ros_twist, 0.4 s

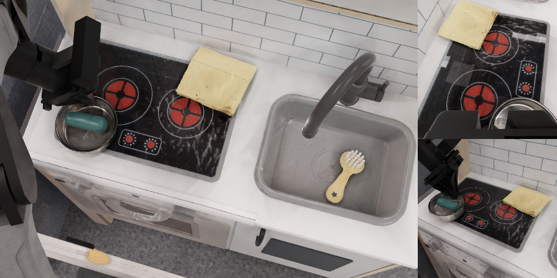R 378 124 24, 17 -62 -77, -96 -26 -1, 5. Camera 97 -156 841, 31 9 -95, 27 -96 0

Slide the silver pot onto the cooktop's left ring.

twist: {linear: {x: 0.010, y: 0.006, z: 0.026}, angular: {x: 0.01, y: -0.04, z: 0.10}}
gripper: {position: 0.000}
